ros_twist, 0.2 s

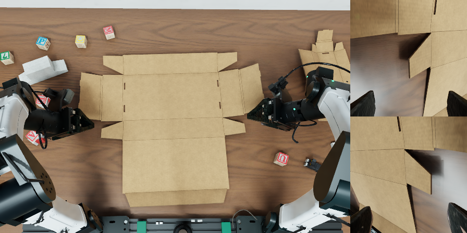R 305 -221 100, 8 63 -77, -5 -77 -63, 69. L 279 288 89, 10 -56 -82, 7 -82 57, 66. Camera 40 41 903, 32 -2 -95, 0 -100 2

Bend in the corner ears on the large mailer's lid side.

right_twist: {linear: {x: 0.000, y: 0.000, z: 0.000}, angular: {x: 0.00, y: 0.00, z: 0.00}}
right_gripper: {position: 0.070}
left_twist: {linear: {x: -0.014, y: -0.013, z: -0.008}, angular: {x: -0.01, y: 0.01, z: -0.02}}
left_gripper: {position: 0.066}
